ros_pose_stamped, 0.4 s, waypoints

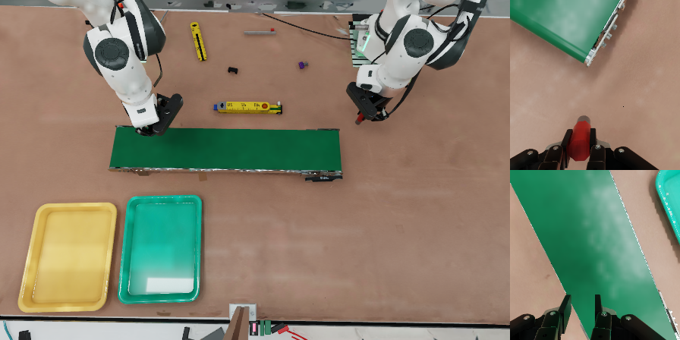R 436 -277 162, 0 1 -100, 90 -43 -1, 30. L 353 394 114, -1 -2 -100, -85 -52 2, 23. Camera 865 19 1036, -32 1 -95, -1 100 1
right_pose: {position: {x: 0.4357, y: -0.2774, z: 0.1620}, orientation: {x: -0.845, y: -0.535, z: 0.000, w: 0.003}}
right_gripper: {position: 0.0298}
left_pose: {position: {x: 0.3525, y: 0.3945, z: 0.1138}, orientation: {x: 0.871, y: -0.490, z: 0.003, w: 0.012}}
left_gripper: {position: 0.0228}

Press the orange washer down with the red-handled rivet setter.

right_pose: {position: {x: 0.4356, y: -0.2774, z: 0.1621}, orientation: {x: -0.845, y: -0.535, z: 0.000, w: 0.003}}
left_pose: {position: {x: 0.3503, y: 0.4082, z: 0.0796}, orientation: {x: 0.865, y: -0.503, z: 0.001, w: 0.009}}
left_gripper: {position: 0.0000}
